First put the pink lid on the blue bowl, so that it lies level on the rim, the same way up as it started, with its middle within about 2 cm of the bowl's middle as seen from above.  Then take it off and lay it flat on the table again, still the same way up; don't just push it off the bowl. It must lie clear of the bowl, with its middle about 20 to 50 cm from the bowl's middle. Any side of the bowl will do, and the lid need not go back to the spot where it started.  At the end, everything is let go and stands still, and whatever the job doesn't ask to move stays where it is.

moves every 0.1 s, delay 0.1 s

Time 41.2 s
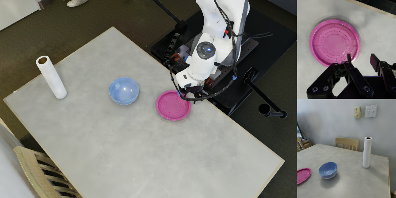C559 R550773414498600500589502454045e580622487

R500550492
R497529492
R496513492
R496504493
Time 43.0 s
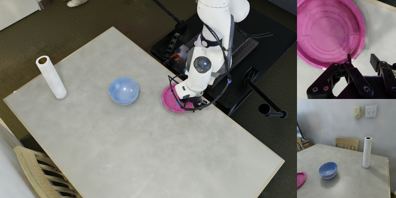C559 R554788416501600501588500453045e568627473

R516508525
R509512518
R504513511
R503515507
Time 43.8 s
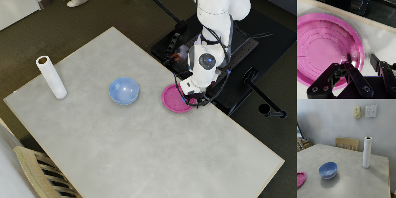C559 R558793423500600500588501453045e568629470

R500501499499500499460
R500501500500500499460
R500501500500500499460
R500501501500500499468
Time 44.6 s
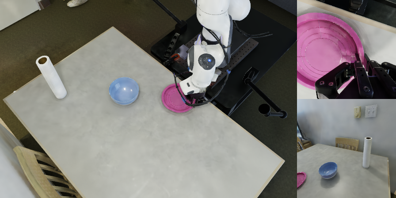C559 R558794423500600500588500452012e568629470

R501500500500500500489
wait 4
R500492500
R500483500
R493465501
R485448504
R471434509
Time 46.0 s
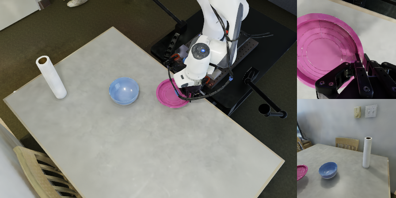C559 R549772420501600499588498452011e581621488

R490477512
R495488511
R497493510
R498494510
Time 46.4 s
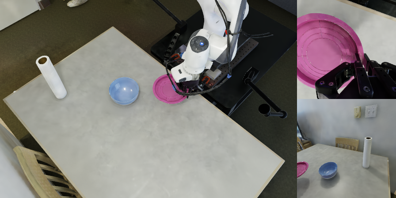C559 R547768421500600499588499452011e585620493

R498494510
R497494508
R498495506
R499496503
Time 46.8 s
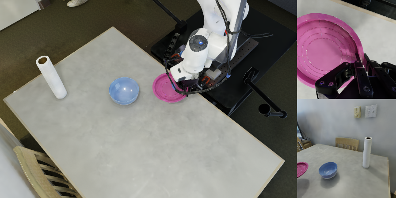C559 R546767423501600500588499453011e586620495

R500498501
hold
hold
R501502499
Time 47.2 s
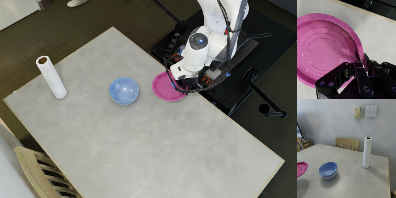C559 R546766423500600500588500453011e588620496

R501502499
R501501499
R501501498
R501501498
R501501498
R501501498
R501501498
R501501498
R501501498
R501501498
R500501498
R500501498
R500501498
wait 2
R491500499
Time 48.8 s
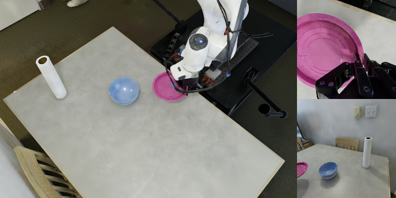C559 R546767423500600500588500453011e587620495

R482500500
R463501502500500501490
R445502504501500502490
R429503506502500502490
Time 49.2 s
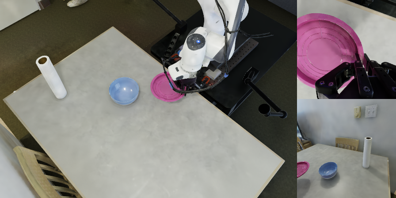C559 R540766423500600499588500452011e584620494

R422504506503500502490
R420506506503500502490
R420506506503499502490
R422507506503499501490
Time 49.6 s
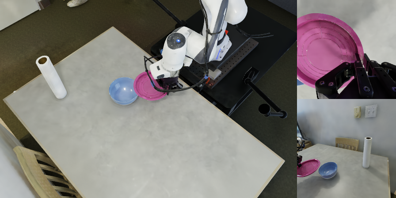C559 R518766424497600500587503451011e574621490

R422506506503499501490
R427510506503499500490
R432514506503499500490
R450520505503498500490
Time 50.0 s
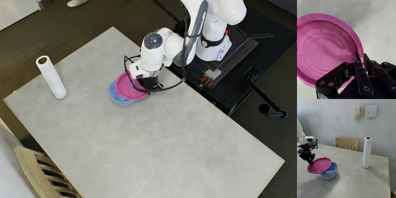C559 R496767425496600500587504451011e563625485

R466525505503498500490
R482524504503498500490
R490520503
R492512503
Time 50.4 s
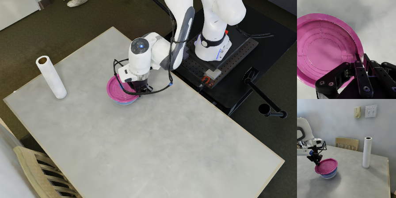C559 R490774425498600502588503452011e555628482

R492506504
R493502505
R494501505
R495501504
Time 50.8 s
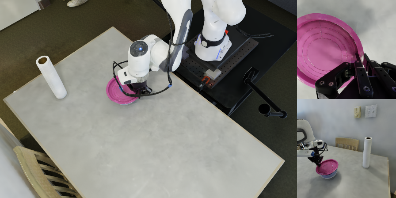C559 R489775425497600502588504453011e553629481

R497501503
R499501501500501500534
R501501500500501500534
R501500500500501500532
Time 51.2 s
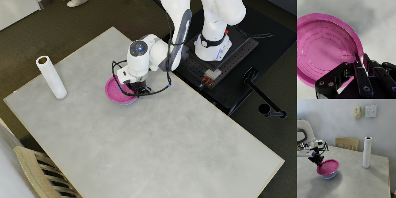C559 R488775426496600503588505453022e553629481

R501500500500501500523
R501500500500500500515
R501500500500500500506
hold
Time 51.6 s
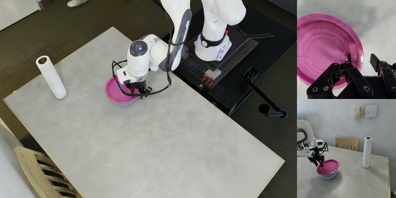C559 R488775426496600503588505452045e553629481

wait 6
R501492501
R501483501
R501472500498500497500
R502461501497500495500
R503466502497499495500
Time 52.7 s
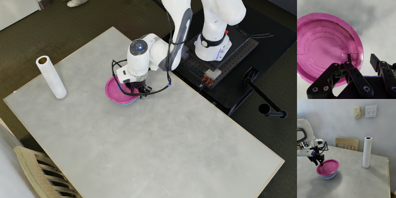C559 R487772425497600501587504451045e554628482

R503474502498499496500
R505484503499498497500
R506492502500498497500
R507494502500498496500
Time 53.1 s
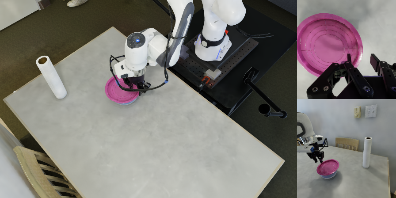C559 R486767425497600500587503451045e557627484

R506495503500498496500
R504494502
R501494501
R500496500
